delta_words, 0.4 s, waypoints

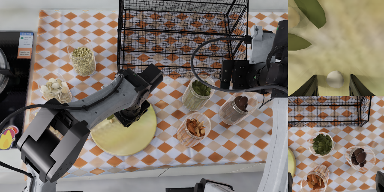R 279 573 289, 0 89 46, 100 0 -1, 97. L 16 844 263, 0 100 -2, 74 1 67, 37. Camera 878, 7 93 37, 100 -7 0

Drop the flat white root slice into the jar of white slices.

R right 0 tipaway 0 open 1 L down 8 away 1 tipaway 0 close 15
